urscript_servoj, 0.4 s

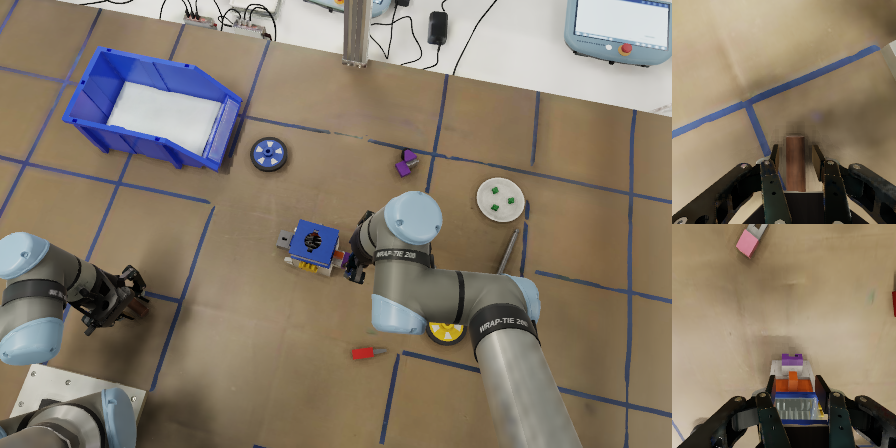R joints 97 -79 118 -133 -75 101, 472 -108 107, 1 26 -97, -100 5 0, 49. L joints -62 -82 -151 -47 81 -218, 279 324 19, -9 -23 -97, -92 39 0, 42. Camera 256 -122 972, 30 7 -95, 22 -98 0
servoj([1.6946, -1.3717, 2.0538, -2.3143, -1.3112, 1.7545]) # right
rq_move(111) # right
servoj([-1.0781, -1.4390, -2.6402, -0.8172, 1.4181, -3.7977]) # left
rq_move(132) # left

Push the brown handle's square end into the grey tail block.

rq_move(110) # right
servoj([-1.0800, -1.4451, -2.6429, -0.8082, 1.4181, -3.8002]) # left
rq_move(255) # left
